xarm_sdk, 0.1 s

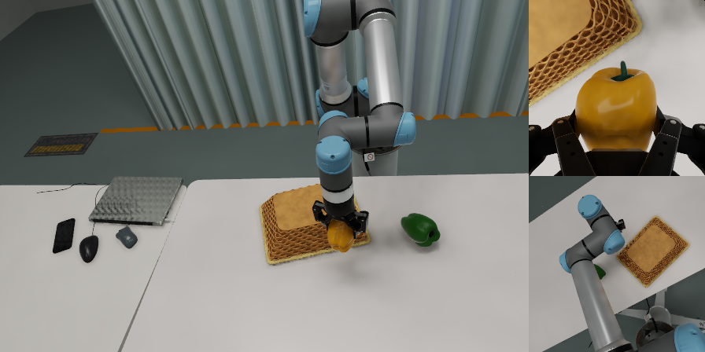R 565 219 164, -1 0 -100, -25 97 0, 71. Camera 1063 597 1039, -44 -56 -70, -63 75 -20
arm.set_servo_cartesian([565.5, 218.7, 164.0, -180.0, -0.5, -165.8])
arm.set_gripper_position(682)

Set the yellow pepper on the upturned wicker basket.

arm.set_servo_cartesian([558.6, 138.3, 166.1, -180.1, -0.1, -151.6])
arm.set_gripper_position(302)
